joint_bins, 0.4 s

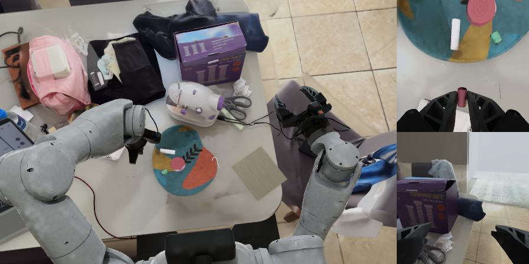R joints -93 -80 123 -127 1 49 48, 463 -305 216, 93 27 -26, 27 -96 -3, 79. L joints 136 73 -110 -104 -68 18 -38, 392 161 83, 0 0 -100, -99 17 0, 10. Camera 38 -6 1214, 32 -2 -95, -10 -99 -2

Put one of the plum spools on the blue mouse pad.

128 128 128 128 128 128 128 255 128 133 104 102 99 162 155 12
